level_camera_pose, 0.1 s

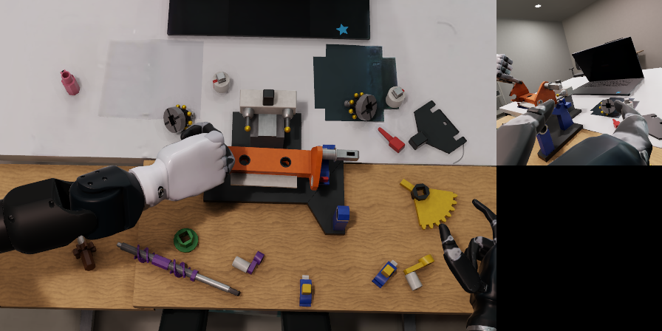R 306 972 275, -57 -18 80, 76 24 60, 65, tips 11 82 166, 13 162 178, -5 101 117, -19 108 113, -38 117 111. L -69 948 378, -6 72 69, 100 10 -1, 48, tips 9 96 159, 11 165 162, 26 113 111, 34 109 111, 57 108 108. Camera 1117, 0 94 35, 100 0 0
R577743319443482580576524560065t500500500i500500500m500500500r500500500l500500500 L483737344494572569600510499048t500500500i500500500m500500500r500500500l500500500

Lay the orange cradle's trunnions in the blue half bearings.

L484740345494572569600510499030
